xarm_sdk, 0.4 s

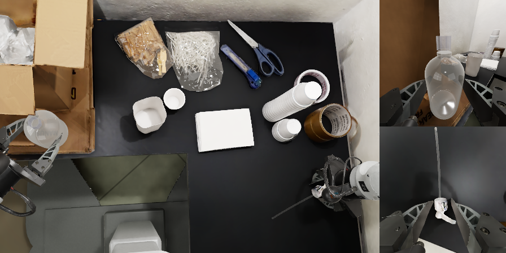R 115 -460 14, -12 17 -98, 94 33 -6, 47. L 284 184 101, 76 -60 -25, -62 -78 0, 68. Camera 145 -2 921, 16 -15 -98, -5 -99 14
right.set_servo_cartesian([115.3, -460.1, 14.0, -176.7, -11.2, 108.7])
right.set_gripper_position(491)
left.set_servo_cartesian([284.3, 184.4, 100.8, -179.7, -75.7, -38.9])
left.set_gripper_position(708)

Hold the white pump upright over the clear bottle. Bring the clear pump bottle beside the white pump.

right.set_servo_cartesian([114.4, -460.2, 15.1, -176.7, -11.2, 109.1])
right.set_gripper_position(27)
left.set_gripper_position(295)
